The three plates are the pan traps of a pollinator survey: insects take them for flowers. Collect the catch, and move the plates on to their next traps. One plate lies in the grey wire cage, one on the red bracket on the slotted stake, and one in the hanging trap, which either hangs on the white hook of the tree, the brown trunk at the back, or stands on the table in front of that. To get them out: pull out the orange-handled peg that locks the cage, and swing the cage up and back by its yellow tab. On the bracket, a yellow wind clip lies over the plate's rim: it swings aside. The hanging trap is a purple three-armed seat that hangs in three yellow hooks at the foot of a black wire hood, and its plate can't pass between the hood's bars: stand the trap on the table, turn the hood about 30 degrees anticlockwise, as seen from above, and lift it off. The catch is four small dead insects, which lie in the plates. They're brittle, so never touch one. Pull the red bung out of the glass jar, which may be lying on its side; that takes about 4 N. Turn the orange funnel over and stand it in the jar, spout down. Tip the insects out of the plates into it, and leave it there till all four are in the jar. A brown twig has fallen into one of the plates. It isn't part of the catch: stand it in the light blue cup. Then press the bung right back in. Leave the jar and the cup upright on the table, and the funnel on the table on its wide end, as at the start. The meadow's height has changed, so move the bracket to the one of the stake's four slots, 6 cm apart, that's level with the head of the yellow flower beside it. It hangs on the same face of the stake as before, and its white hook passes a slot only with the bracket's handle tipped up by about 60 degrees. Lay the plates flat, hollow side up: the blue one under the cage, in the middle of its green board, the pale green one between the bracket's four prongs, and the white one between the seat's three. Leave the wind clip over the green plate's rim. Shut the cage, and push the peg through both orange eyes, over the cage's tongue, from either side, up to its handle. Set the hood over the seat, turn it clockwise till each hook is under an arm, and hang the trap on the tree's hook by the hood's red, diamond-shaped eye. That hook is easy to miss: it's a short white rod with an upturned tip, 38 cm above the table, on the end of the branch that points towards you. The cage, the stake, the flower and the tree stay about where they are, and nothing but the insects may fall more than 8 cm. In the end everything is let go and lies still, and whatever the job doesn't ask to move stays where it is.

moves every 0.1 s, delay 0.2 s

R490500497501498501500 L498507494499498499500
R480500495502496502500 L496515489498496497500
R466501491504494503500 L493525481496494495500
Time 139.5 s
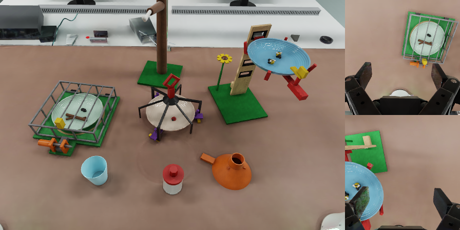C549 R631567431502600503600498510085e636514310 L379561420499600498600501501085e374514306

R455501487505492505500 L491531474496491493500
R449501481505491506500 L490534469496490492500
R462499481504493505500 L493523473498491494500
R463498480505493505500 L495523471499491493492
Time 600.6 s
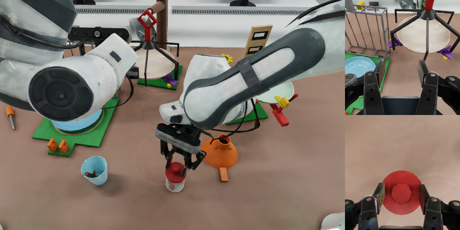C549 R512654330480590462412501548048e610521315 L470594376497555583600501504050e371511277

R513463511 L503471556487502505506
R514466509 L502477556488502504506
R514473506 L502486551488502504506
R512481502 L505494536491502503500
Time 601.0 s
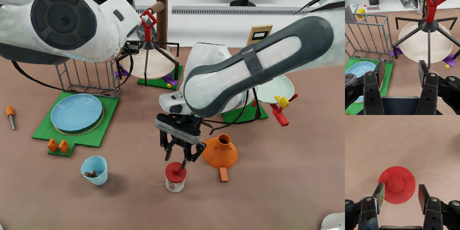C549 R511648333480590463412500548048e611519313 L469585389495564577600506502053e373511280

R510487500 L503497535491502502500
R509491498 L499498537491502502500
R508493498 L495496542490502502500
R508493498 L495496536492501502500
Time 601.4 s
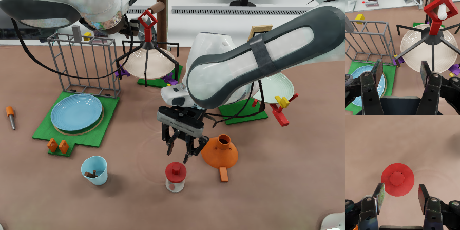C549 R512644335480591463412500548048e613518311 L468582401494572569600510499056e377511286

R508493498 L492497537492501501500
R508493498 L491499537491502501500
R508493498 L487499541489502501500
R507493498 L489499534492501501500
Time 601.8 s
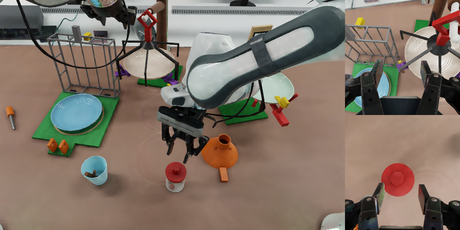C549 R513644335480591463412500548048e613518310 L465581412493578562599511497056e381512292

R504494498 L485500535492501501507
R502496497 L483502533491501501507
R500498495 L479502536489501501507
R500499495 L482501530491500501500
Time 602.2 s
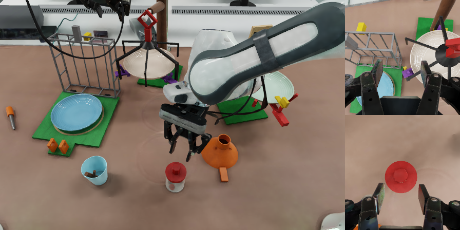C549 R514642336481591463412501547048e614517310 L460581423494583555599511494060e384513297

R500500495 L479503530491500501500
R500500495 L478505529491500500500
R500500495 L474507531489501500500
R500500495 L478505526491500500500
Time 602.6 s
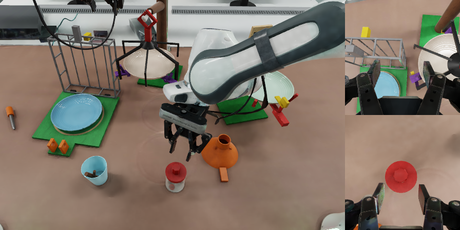C549 R514642336481591463412501547048e614517310 L453582433495588547599510491063e387515303

R500500495 L475507526491500500500
R500500496 L475509525491500500500
R501500497 L471512526490501499500
R502500499 L476509522492501499500
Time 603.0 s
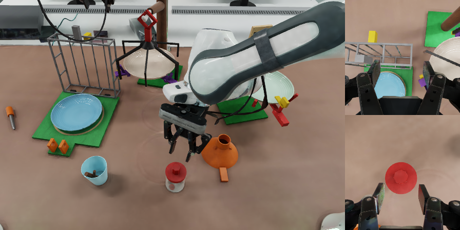C549 R514642335481591462412501547048e614517309 L445585441497592539599508489063e389517310

L474513521492500499506
L473516520491500499506
L470519521490501498506
L476515517492500499500
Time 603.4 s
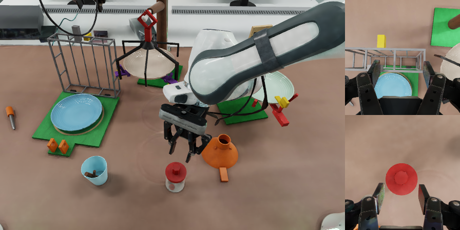C549 R514642335481590462412501547048e614517309 L436588448499595532599505488066e390520316

L476520517493500499500
L478524515493500499500
L479527514493501498500
L482533514494500498500
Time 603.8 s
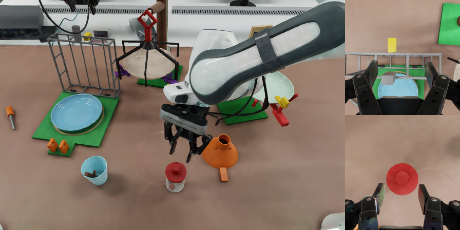C549 R515642334480590462412501547048e615517309 L428595454501597525599503486069e390523323

L486538513495500499500
L493530509497500499500
L500530509
L503528508
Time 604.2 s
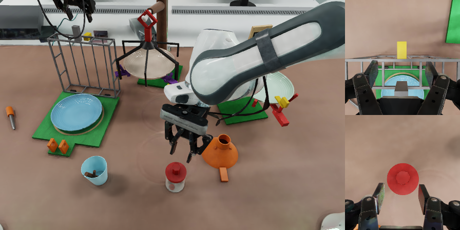C549 R515642334481590462412501547048e615517309 L421605457502598519599501486069e391527328

L503523506
L503522505
L502520503
L501518502
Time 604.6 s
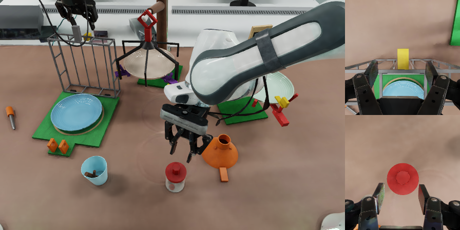C549 R515642334480590462412501547048e615517309 L421614460502598519599501485069e392530332

L501515501
L501513500
L501511499
L501510499
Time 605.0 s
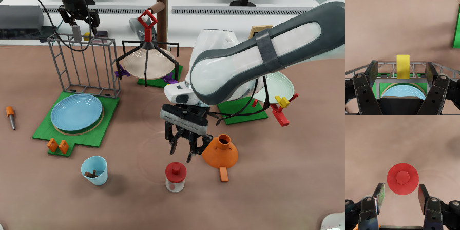C549 R515642334480590462412501547048e615517309 L422619461502598519599501485069e393532334

L502510498
L502511498
L502509498
L501507497
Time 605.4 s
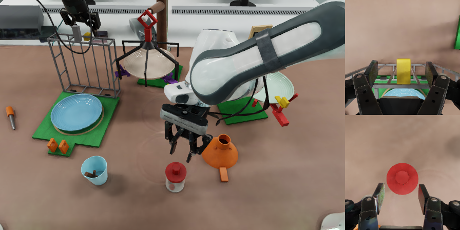C549 R515642335480590462412501547048e615517309 L422622462501598519599501485069e393533335

L501504497
L501502496
L501501496
L501501496
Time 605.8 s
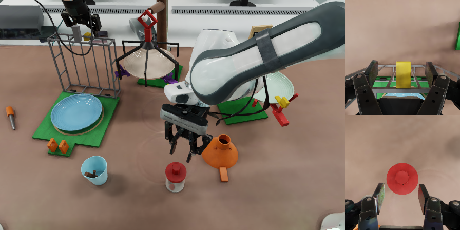C549 R515642335480590462412501547048e615517309 L422623463502598519599501485069e393534336

L501501496
L501501496
L501501496
L500500495
L500499496
L500498496
L500498496
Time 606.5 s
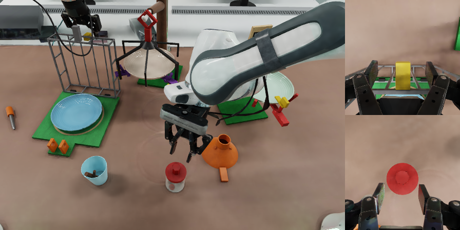C549 R515642335480590462412501547048e615517309 L422624463503598519599500486069e393534336

L500498496
L500498496500500500460
L500498496500500500460
L500498496500500500460
L500498496500500500460
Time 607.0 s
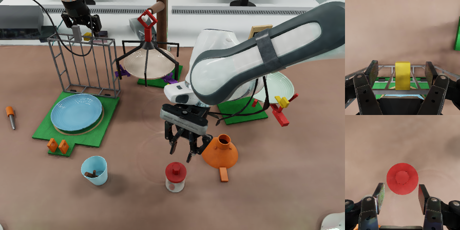C549 R515642335480590462412501547048e615517309 L422624463503598519599500486061e393534336

L500498496500500500464
L500498496500500500472
L499497496500500500480
L499497496499500500480
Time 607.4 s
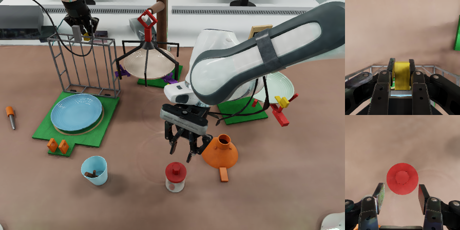C549 R515642335480590462412501547048e615517309 L422624463503598519599500486021e393534336

L499498496499500500480
L499498496
L499498496
L499498496
L499498496
L498493487
L496488478
L494483466
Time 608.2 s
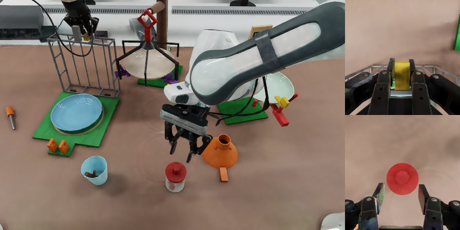C549 R515642334480590462412501547048e615517309 L422624462503598519599500486021e393533335

L493480456
L493483461
L492485457
L492486455
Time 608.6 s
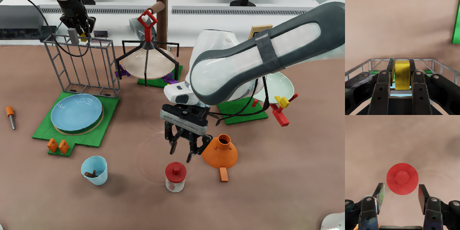C549 R515642334480590462412501547048e615517309 L421621456504598518599498485021e391528330

L493490463
L492492459
L491494455500498502490
L493496463500497502490
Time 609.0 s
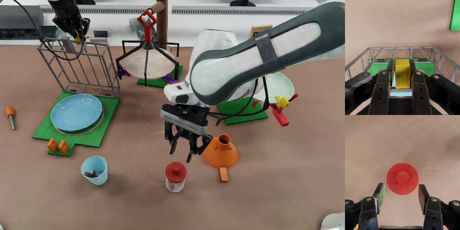C549 R515642334480590462412501547048e615517309 L420617445505598518599498484021e387521320

L492498458500497503490
L492500454500497503490
L493501462500498503490
L493503458500498502490
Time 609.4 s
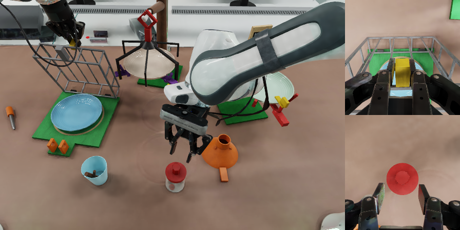C549 R515642334480590462412501547048e615517309 L418615435505598519599498484021e383517312

L492505455
L494505463500497502490
L493508459500497502490
L493510457500498502490
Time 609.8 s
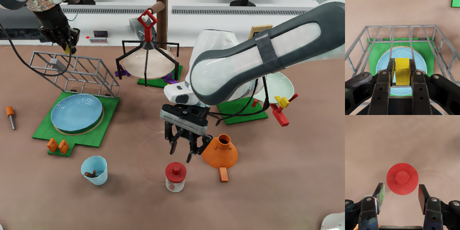C549 R515642334480590462412501547048e615517309 L417615424505598519599498484021e380514303

L494509465
L494513461
L493515459500498502490
L495513467500498502490
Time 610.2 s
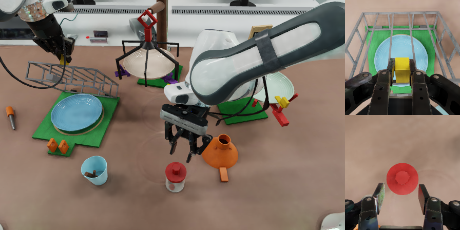C549 R515642334480590462412501547048e615517309 L415618413505598519599498484021e376512295

L494516465500498502490
L494519463500498502490
L495516471500497502490
L495520469501497502490
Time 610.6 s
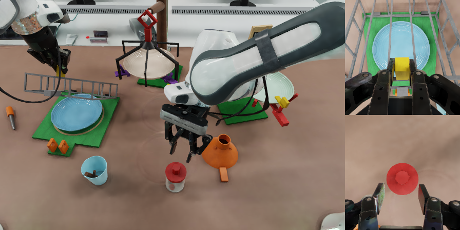C549 R515642334480590462412501547048e615517309 L414622403505598518599498484021e373511288

L495523468
L496518475
L496523474
L496526474
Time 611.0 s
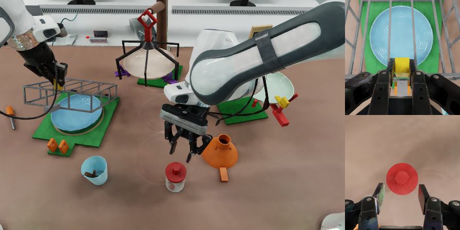C549 R515642335480590462412501547048e615517309 L412628393504598518599499484021e370511282

L497520481
L498521483
L498521485
L498521486
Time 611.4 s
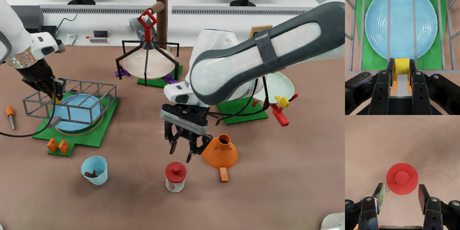C549 R515642335480590462412501547048e615517309 L411635385504598518599499484021e369511279

L499522488
L499519491
L499518493
L500517494
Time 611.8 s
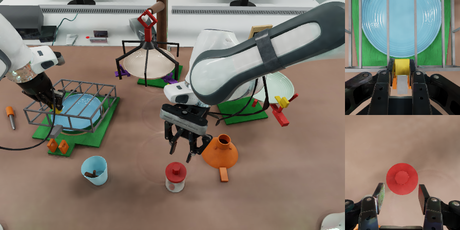C549 R515642335480590462412501547048e615517309 L410642380504598519599499485021e369511279

L500518494
L500518495
L500518495
L500518496
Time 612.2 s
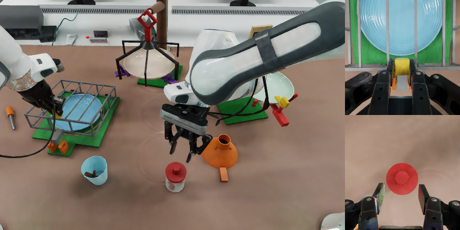C549 R515642335480590462412501547048e615517309 L410646377505598520599499485021e370511280

L500518496
L500514498
L500513499
L501513499
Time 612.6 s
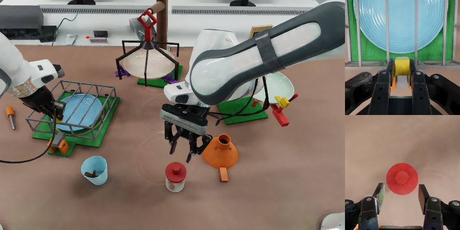C549 R515642335480590462412501547048e615517309 L410649375504598520599499485021e371511281

L501512500
L501513500
L501514499
L501513500
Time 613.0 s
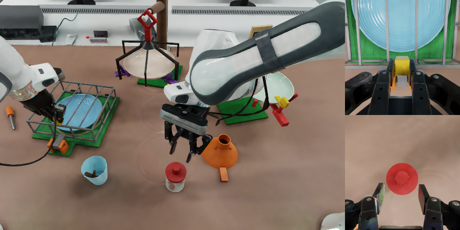C549 R515642335480590462412501547048e615517309 L410651374504598520599499485021e372511282

L501511500
L501509501
L501508502
L501507502
